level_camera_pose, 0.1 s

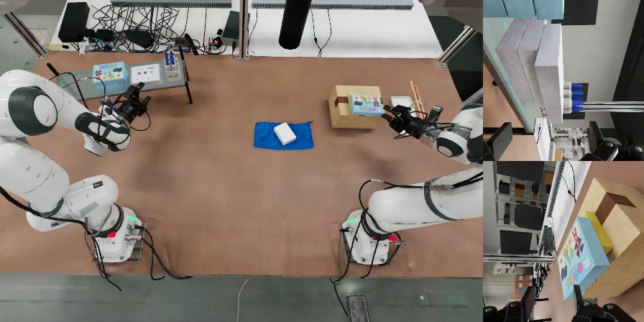R 647 935 654, -58 31 75, 29 94 -17, 49. L -402 936 755, 46 0 89, 0 -100 1, 88. Camera 1159, 2 91 40, 100 -2 0
R662734413442531575529594483049 L400734439546500589500400501088

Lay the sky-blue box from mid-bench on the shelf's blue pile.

R664740412448515584513599491050 L400734439544500590500400501089
